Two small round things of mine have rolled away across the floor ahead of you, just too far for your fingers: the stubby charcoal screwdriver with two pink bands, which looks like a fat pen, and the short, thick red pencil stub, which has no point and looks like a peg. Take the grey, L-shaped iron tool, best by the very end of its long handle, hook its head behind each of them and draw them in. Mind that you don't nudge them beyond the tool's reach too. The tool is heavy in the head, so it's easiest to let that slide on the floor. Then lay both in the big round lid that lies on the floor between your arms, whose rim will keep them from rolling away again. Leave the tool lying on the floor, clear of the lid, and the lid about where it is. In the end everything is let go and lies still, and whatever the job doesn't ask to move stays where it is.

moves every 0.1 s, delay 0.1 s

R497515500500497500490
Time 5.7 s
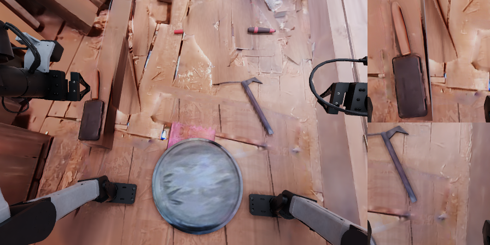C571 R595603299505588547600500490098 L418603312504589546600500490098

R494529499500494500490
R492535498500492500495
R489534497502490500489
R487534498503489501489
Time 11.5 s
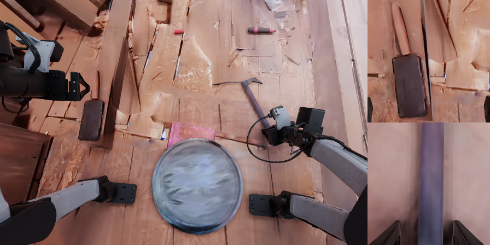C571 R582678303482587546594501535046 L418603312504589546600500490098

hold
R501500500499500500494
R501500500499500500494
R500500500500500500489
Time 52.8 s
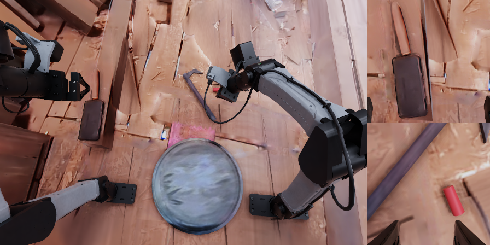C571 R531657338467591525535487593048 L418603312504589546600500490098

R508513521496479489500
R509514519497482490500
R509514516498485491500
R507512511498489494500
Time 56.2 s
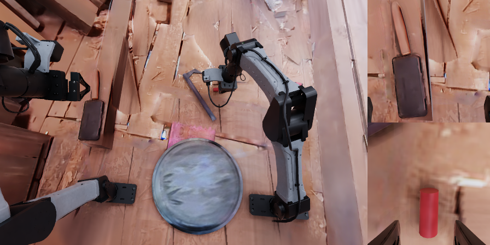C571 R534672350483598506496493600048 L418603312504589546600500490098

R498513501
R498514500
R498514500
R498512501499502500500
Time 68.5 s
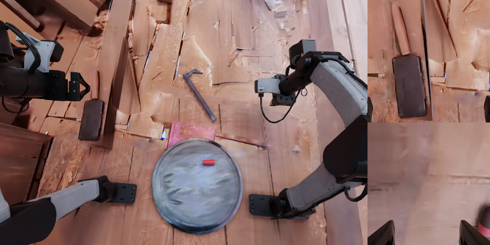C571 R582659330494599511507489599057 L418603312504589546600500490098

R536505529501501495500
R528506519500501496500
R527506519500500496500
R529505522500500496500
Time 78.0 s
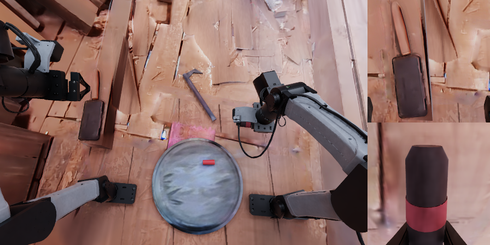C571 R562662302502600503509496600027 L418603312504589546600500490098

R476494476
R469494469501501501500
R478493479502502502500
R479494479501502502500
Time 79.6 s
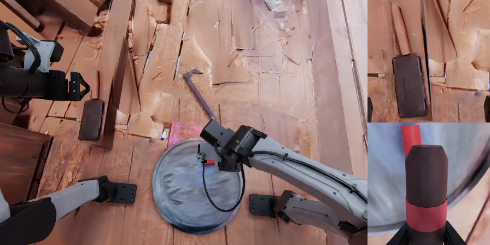C571 R531662270503600502508498600027 L418603312504589546600500490098

R475499473499503502500
R471500469498502502500
R469505469498502503500
R467507472499503504500
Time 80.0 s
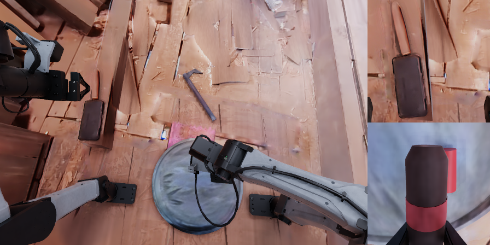C571 R525664261505600500508499600027 L418603312504589546600500490098

R470506477499503504500
R475509481499503504500
R477509486499502504500
R480509487499501504500
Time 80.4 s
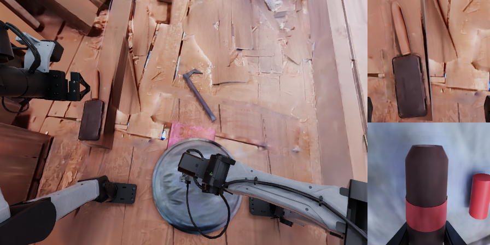C571 R519668255505600500510500600027 L418603312504589546600500490098

R485509487499501503500
R488505490499501503500
R492506492
R494507493
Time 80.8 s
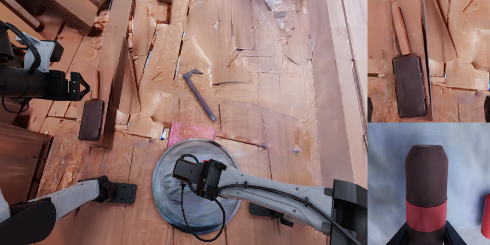C571 R515671252504600500511500599027 L418603312504589546600500490098

R495508492
R496509491
R496509492
R496509492
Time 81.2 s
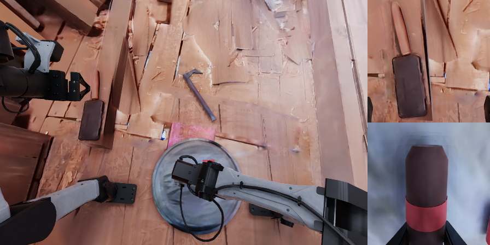C571 R514674252503600500512499599027 L418603312504589546600500490098

R497506492
R498504493
R497502494
R497501494
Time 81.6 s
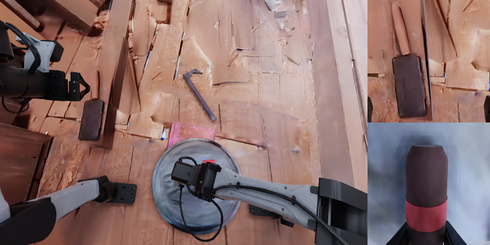C571 R514675251503600500512499599027 L418603312504589546600500490098

R497501494
R497501494499498502500
R498500495
R499499497
R499499498
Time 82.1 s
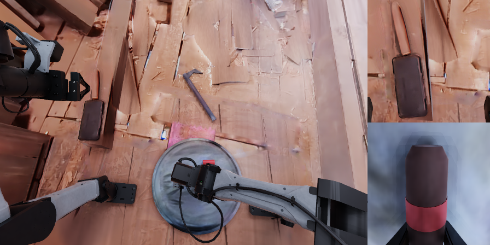C571 R513676250503600500511500599027 L418603312504589546600500490098

R499499498
R499499498
R500499498
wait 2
R500499500500500500531
R500499500500500500531
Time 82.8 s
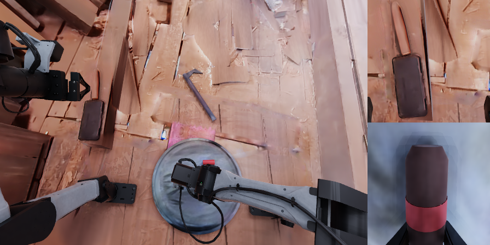C571 R513676250502600499511501599034 L418603312504589546600500490098

R500498501501500500517
R500498502
R500498502
R500498502
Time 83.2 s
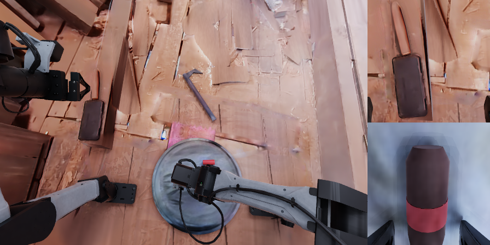C571 R513676249502600498511501599057 L418603312504589546600500490098

R501479504
R501459506
R498450519502500503507
R494451531502500507507
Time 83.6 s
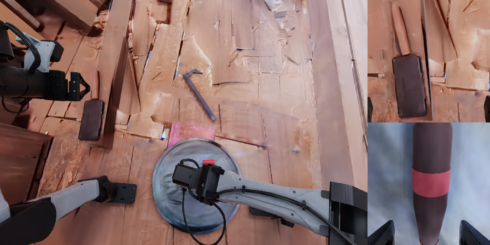C571 R516669249506600497511502599059 L418603312504589546600500490098

R503464539502500504511
R507472541501498503508
R506478537501497502500
R506480539502496502509
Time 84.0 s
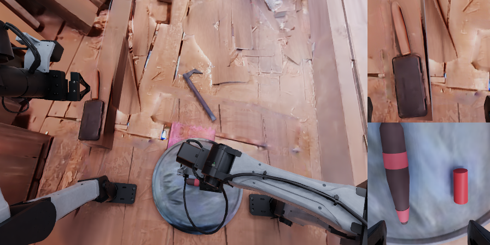C571 R518658259503600497513502599071 L418603312504589546600500490098

R507480541502496502509
R509482542502497502505
R510484542501497501510
R511487541501496500509
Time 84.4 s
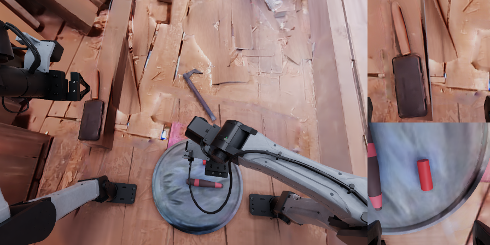C571 R522652271500600499513501599083 L418603312504589546600500490098

R511489540500496499500
R507493529500496499500
R505495526500497499509
R505495523500497499509
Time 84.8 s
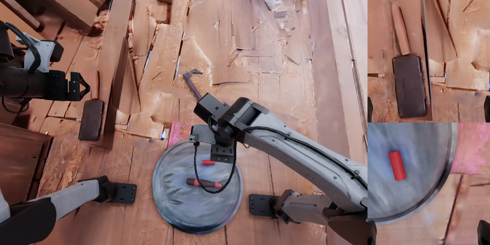C571 R525648281500600499512501599091 L418603312504589546600500490098

R506495524500499499505
R505496522
R504497519
R503499517
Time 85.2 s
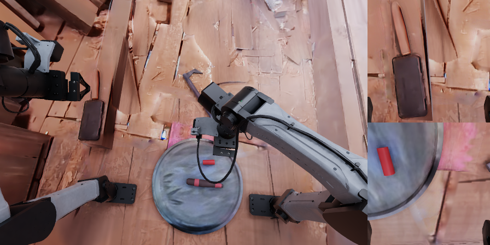C571 R527646286500600499511501599098 L418603312504589546600500490098

R504499516
R504499516
R504499516
R503499514
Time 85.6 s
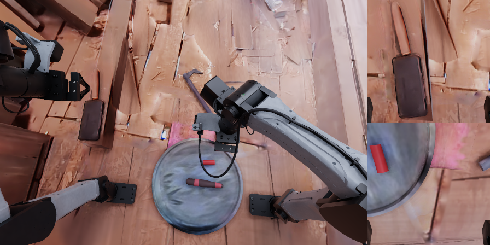C571 R528645289500600499511501599098 L418603312504589546600500490098

R502500512
R501501510
R501502509
R501502508
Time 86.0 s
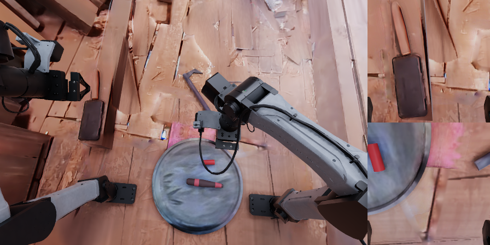C571 R529644290499600499510501599098 L418603312504589546600500490098

R501502508
R501502506
R501501504
hold
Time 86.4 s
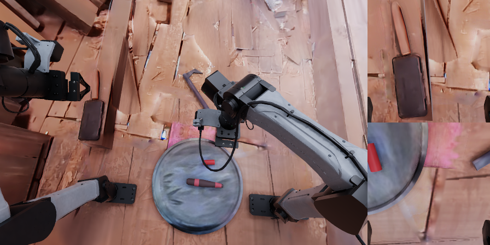C571 R529645292500600498511502599098 L418603312504589546600500490098

hold
hold
hold
hold
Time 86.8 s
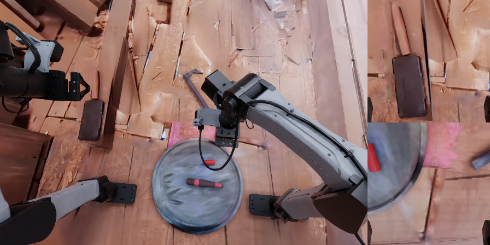C571 R529645292500600499511501599098 L418603312504589546600500490098

hold
hold
hold
hold
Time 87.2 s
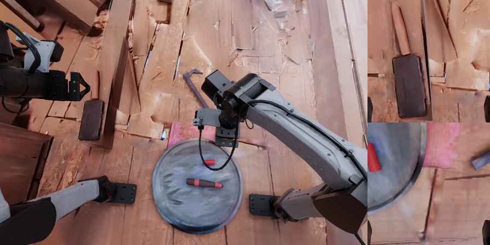C571 R529645292500600498511502599098 L418603312504589546600500490098

hold
hold
hold
hold
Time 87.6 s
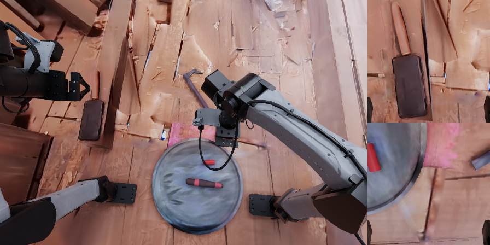C571 R529645292500600498511501599098 L418603312504589546600500490098

hold
hold
hold
hold
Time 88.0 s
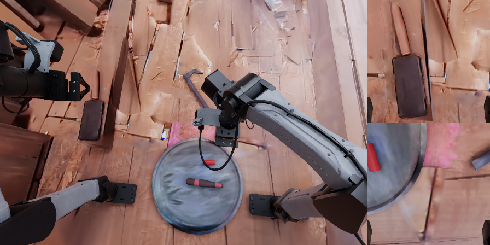C571 R529645292500600498511501599098 L418603312504589546600500490098

done
